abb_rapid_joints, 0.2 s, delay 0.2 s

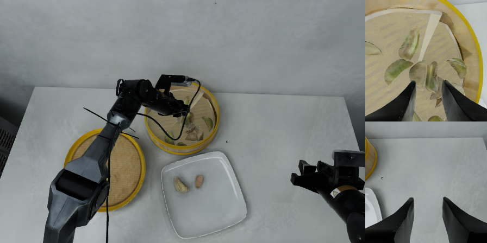R joints -4 62 -44 0 33 0, 304 -310 212, 68 -5 -74, -6 -100 1, 37. L joints -20 140 -131 -26 64 4, 510 21 95, 19 -46 -87, -32 -86 39, 32. Camera 149 0 777, 43 1 -90, 2 -100 -1
T_ROB_R: MoveAbsJ [-4.2,62.0,-44.5,-0.4,32.7,0.0], vmax, fine, tool0;
T_ROB_R: g_MoveTo 37.0;
T_ROB_L: MoveAbsJ [-19.7,140.4,-131.0,-26.0,64.2,4.4], vmax, fine, tool0;
T_ROB_L: g_MoveTo 31.8;

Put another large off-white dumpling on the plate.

T_ROB_R: g_MoveTo 38.1;
T_ROB_L: MoveAbsJ [-22.2,137.5,-120.1,-21.5,51.9,8.2], vmax, fine, tool0;
T_ROB_L: g_MoveTo 31.9;
